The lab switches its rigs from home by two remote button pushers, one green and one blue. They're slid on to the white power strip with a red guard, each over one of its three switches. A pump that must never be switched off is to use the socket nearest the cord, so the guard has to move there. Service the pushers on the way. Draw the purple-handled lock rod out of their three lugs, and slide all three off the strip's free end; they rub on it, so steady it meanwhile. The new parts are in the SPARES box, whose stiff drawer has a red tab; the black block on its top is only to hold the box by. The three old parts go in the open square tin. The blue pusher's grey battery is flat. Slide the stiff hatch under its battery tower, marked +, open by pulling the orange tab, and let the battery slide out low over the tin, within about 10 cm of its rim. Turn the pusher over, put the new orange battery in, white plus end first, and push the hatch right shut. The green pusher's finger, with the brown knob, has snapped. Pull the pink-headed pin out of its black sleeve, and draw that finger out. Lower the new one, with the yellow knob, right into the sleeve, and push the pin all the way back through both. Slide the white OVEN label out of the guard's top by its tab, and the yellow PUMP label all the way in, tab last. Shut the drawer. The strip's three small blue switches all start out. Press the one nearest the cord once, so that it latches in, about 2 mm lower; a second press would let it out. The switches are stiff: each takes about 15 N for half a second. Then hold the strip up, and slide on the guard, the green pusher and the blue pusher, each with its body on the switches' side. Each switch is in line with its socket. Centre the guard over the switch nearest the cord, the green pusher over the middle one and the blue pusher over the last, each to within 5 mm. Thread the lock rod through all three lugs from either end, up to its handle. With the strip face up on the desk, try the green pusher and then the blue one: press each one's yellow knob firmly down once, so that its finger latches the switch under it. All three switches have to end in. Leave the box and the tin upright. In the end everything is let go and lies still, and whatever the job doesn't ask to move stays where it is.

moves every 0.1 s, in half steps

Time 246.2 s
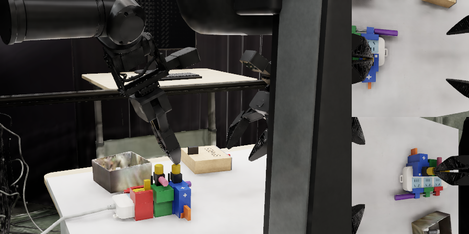C512 R531579486443579476461500592093e636483472 L499575471537592516539501408000e424490406

L498488496
L502480500
L504476506
L504482506
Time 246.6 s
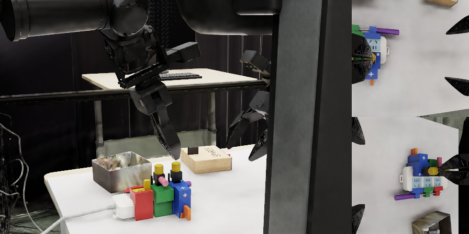C512 R531579486443579476461500592093e636483472 L499572470536592514539499408000e425490407

L502490504
hold
hold
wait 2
L488494495502500496540
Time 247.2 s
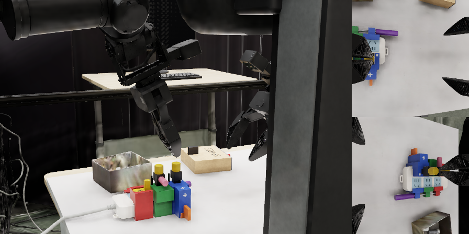C512 R531579486443579476461500592093e636483472 L499570470536592515539500408003e423489406

L477490490505500492540
L446484474507500486540
L424476464507500481540
L409478463507498483540
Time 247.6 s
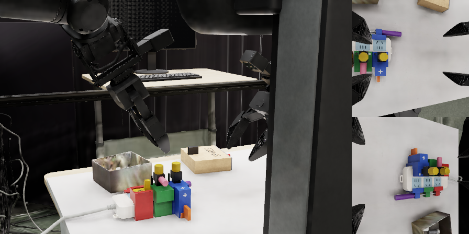C512 R531579486443579476461500592093e636483472 L490565466548585519538500407056e415476393

L410480465509496485540
L436490473505498490529
L457500481500498496516
L486500493500500498507
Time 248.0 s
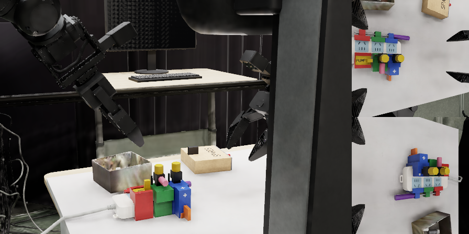C512 R531579486443579476461500592093e636483472 L480563462554581523539500408092e409463384

L492504495
hold
hold
hold
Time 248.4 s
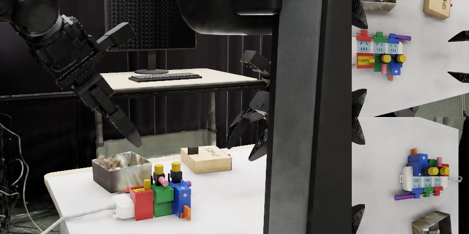C512 R531579486443579476461500592093e636483472 L479563462554581523539500408093e409463384

hold
hold
hold
hold
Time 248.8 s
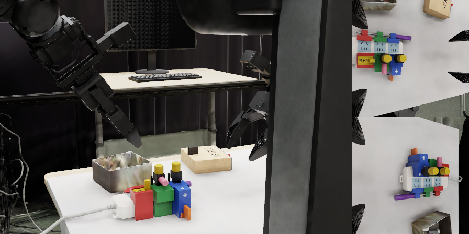C512 R531579486443579476461500592093e636483472 L479563461554581523539500408093e409463384

hold
hold
hold
hold
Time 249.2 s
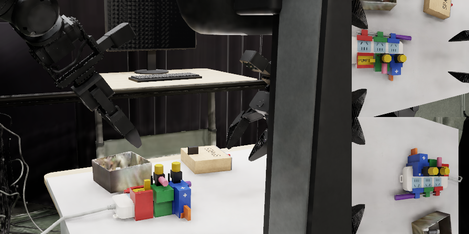C512 R531579486443579476461500592093e636483472 L479563461554581523539500408093e409463384

done
